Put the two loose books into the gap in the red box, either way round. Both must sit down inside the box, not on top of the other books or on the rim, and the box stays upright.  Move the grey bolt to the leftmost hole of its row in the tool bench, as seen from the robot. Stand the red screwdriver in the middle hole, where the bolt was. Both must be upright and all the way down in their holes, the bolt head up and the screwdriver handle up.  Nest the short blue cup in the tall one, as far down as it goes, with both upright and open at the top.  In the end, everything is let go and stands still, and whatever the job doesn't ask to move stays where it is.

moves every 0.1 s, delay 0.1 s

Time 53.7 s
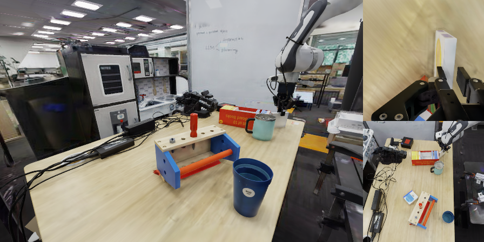C520 R635569454500600499518499402018e642421373

R499509509501500500485
R499509508501500500485
R499509508500500500486
R499509507
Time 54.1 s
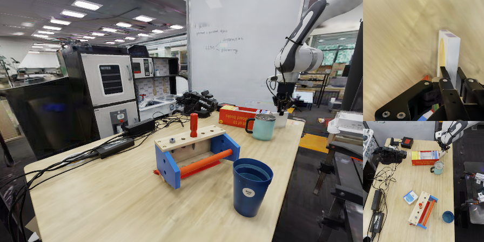C520 R635570455500600500518500402014e642422373

R499509505
R500509504
R500509504
R505492501
R510475497
R509457497
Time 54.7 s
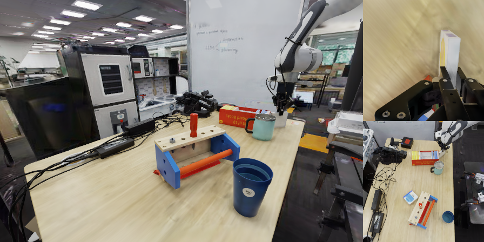C520 R635569456500600500518500402014e643421372

R508440495
R505428493
R504423491
R498427491499493498490
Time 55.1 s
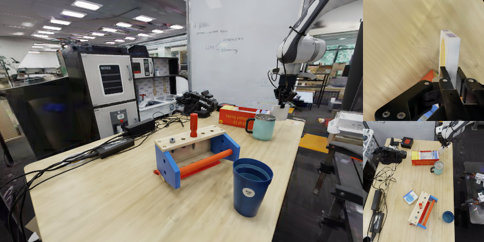C520 R636557457498600501517501402014e645417367

R493433491499488498490
R481445494499483497490
R471455498499481497490
R463466501499480497490
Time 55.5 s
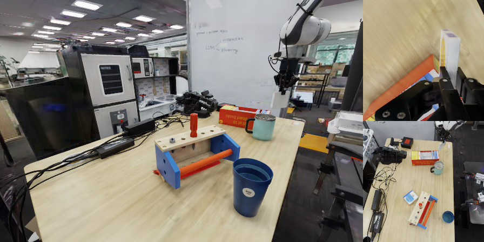C520 R632540458498600501528502404014e647411358

R460473503499480497490
R473481501498485497490
R474485503498485496490
R473488506499484496490
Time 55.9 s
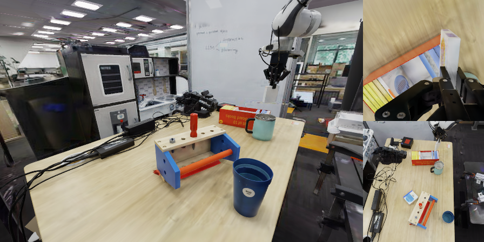C520 R619533459497600501545503411014e645410357

R479491506499487496490
R473493508499485496490
R469494509499484496490
R477495508499487496490
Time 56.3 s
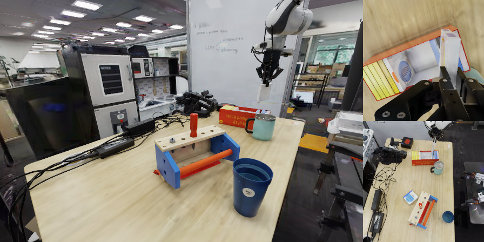C520 R610531461496600501557503418014e643411358

R473497509499486496490
R470499510499484495490
R477499509499487495490
R473503510499486495490
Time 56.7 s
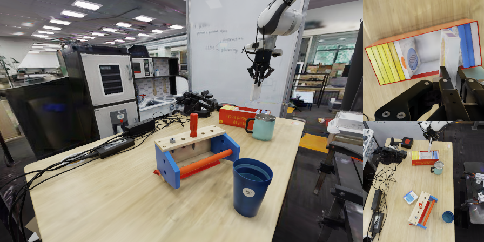C520 R598531464496600501570503428014e639414362

R474506510499486496490
R478506509499487496490
R483510508499488496490
R490513506499490495490
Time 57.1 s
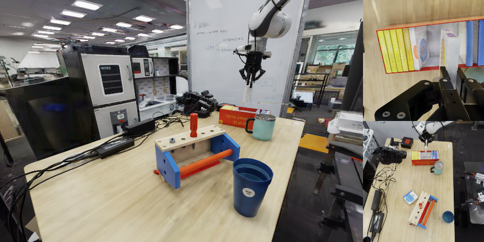C520 R590533466496600501577504437014e637417366

R494513505499491495490
R496512504500493495490
R498507504500494496490
R500505503501496496490
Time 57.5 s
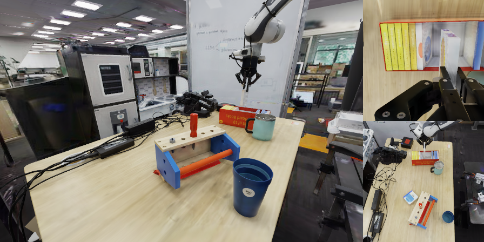C520 R587539467497600499582502443014e635421369

R501504503501497496490
R502504503501498497490
R502505503502499497490
R502506503502499497490
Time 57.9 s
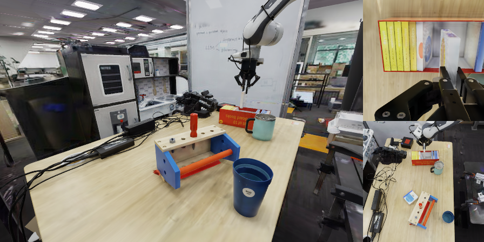C520 R587541467497600498583501444014e634422371

R503503502502499497490
R503500502501499497490
R503498502502499497490
R503496502502499497490
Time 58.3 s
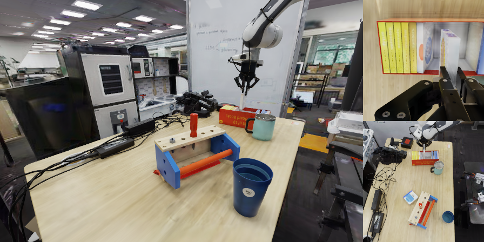C520 R587543467497600498583501444014e634423372

R503496502502499497490
R503496501501499497490
R502496501501499497490
R501496500
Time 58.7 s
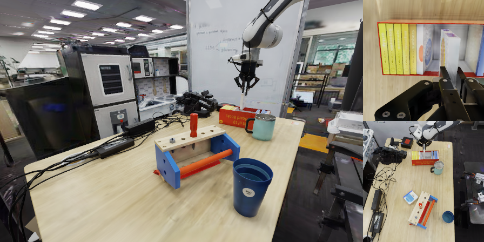C520 R587543468498600499584501446014e634423372

R501497499
R502498498
R502498498
R503498498
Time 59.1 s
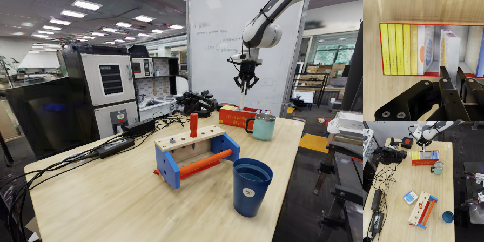C520 R587543468500600500584501446014e633423372

R503498498
R502498498
R501498498
R500498498
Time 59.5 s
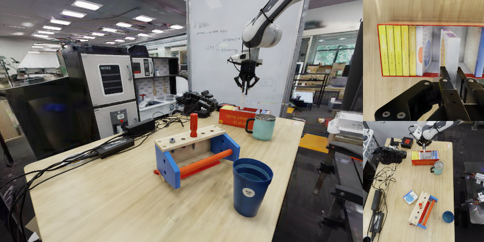C520 R587543468500600500584500445014e633423371

hold
hold
hold
hold
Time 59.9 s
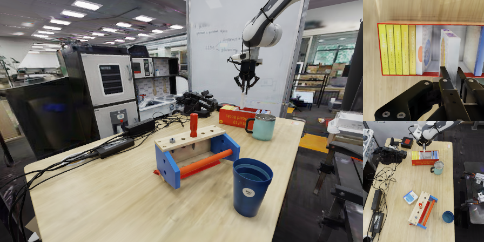C520 R587542468500600500584500445014e633423371

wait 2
R502502501
R503503503499501501490
R503506503
R501510503
R499514502
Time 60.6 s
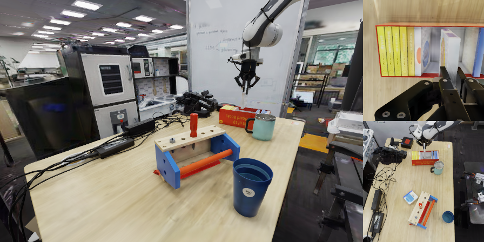C520 R588542468501600500584499445014e633423371

R498518502
R498523502
R498527503
R497535505
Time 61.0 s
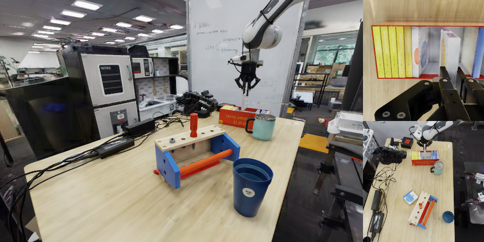C520 R589545467501600498583498445014e633424372

R497542506
R495549504
R495550503
R495544504
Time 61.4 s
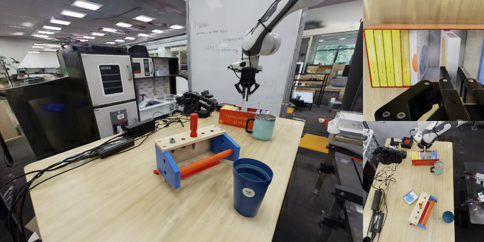C520 R589553468501600498583498445014e632427375

R495532504
R494525505
R494521505
R494519506
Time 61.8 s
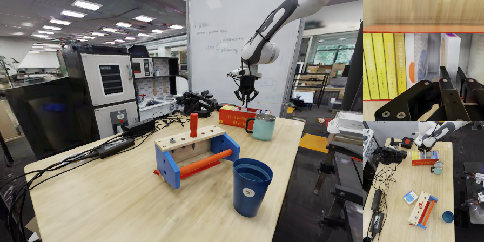C520 R590562467501600498583498445014e631431378

R494520506
R494520506
R494520506
R494520506
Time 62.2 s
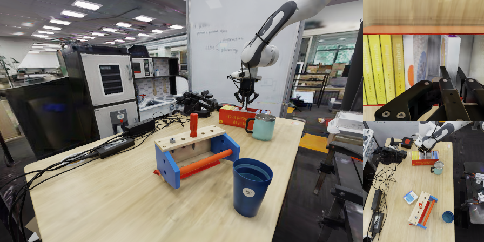C520 R590565467501600498583498445014e630432379

R493517506
R493515506
R493512506
R493510506
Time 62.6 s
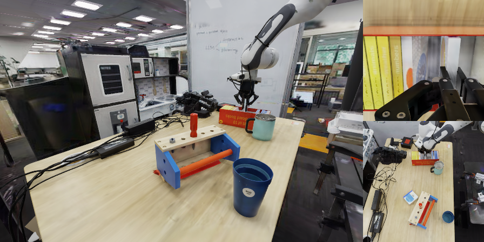C520 R590567467501600498583498445014e630433380

R493510506
R493510506
R494509506
R495506505
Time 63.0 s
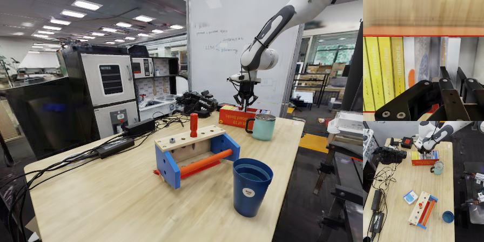C520 R589568467501600499583499445014e630434381

R497503503
R499502502
R501502501
R501502501
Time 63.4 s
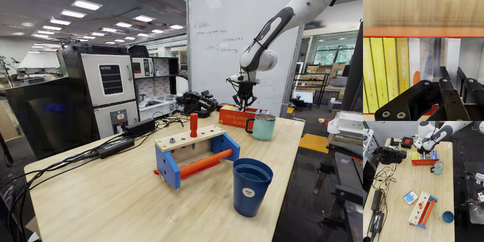C520 R588569468499600499583500445014e630435382

R501502501
R501502501
R501502501
R501502501
R501502501
R501502501
R501502501
R501502500500500500516
R501502500500500500516
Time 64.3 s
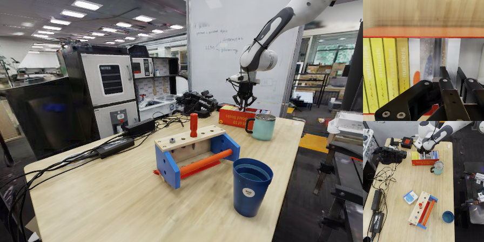C520 R588569468499600499583500445014e630435382

R501496500500500500516
R501489500500500500508
R500477499
R500468498
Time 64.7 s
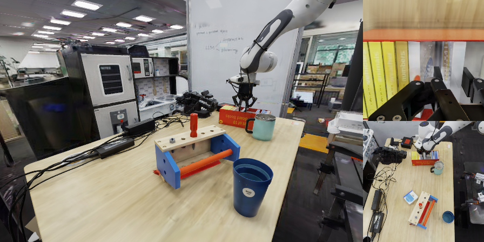C520 R588570470499600499583501444030e630436382

R497454493
R494442487499502499500
R484445477498505499500
R475453468498508498500
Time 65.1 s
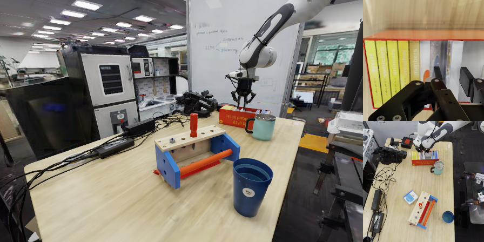C520 R585563471498600501583502444030e630434380

R474466464497508498500
R470477459497508498500
R470483457497509498500
R475484459498509497500
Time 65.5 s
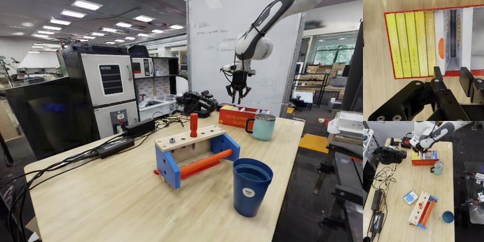C520 R573556465497600501577503437030e627430376

R474484459498509497500
R474484459498509497500
R477484462499509497500
R477485462499509497508
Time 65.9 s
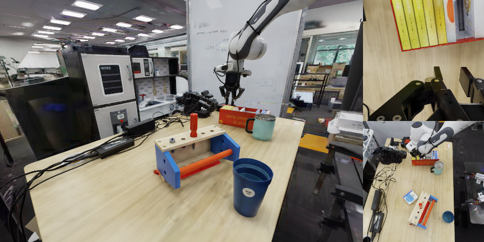C520 R563556458497600500572502431030e623430374

R476486461499509497508
R479486464499508497506
R477487464499509497504
R475489464499509497500
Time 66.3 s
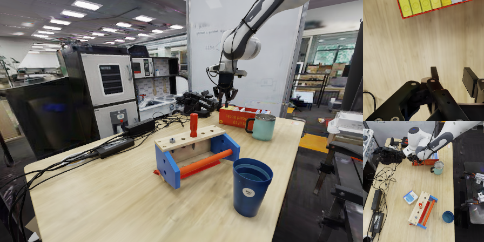C520 R552556450497600500566502424038e619430371

R477489467499509497500
R475491467499509497505
R473493468500509497505
R474494471500508497500
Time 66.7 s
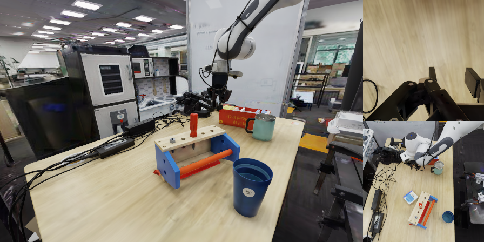C520 R543556441497600500558501419045e615430368

R471496472500508497504
R469497473500509497500
R472498476500509497500
R470499476500509497500
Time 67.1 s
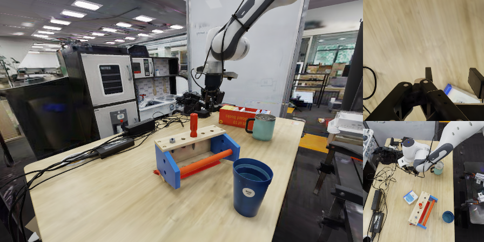C520 R532556433497600499551501414052e611431365

R469500475500509497500
R472499478500508496500
R470500477500508496500
R469500476500509496500
